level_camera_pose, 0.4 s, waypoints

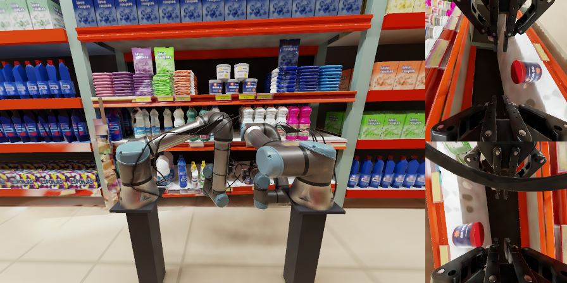R 258 454 1011, 4 19 98, 9 -98 18, 16. L 147 451 1065, 58 20 79, -9 98 -18, 15. Camera 277, -1 25 97, 100 2 0
R565614503504519598509402518016 L537613516558520579491598482015

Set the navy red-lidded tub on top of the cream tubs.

R571640510515519597513402517015 L543640530570521568487598483015
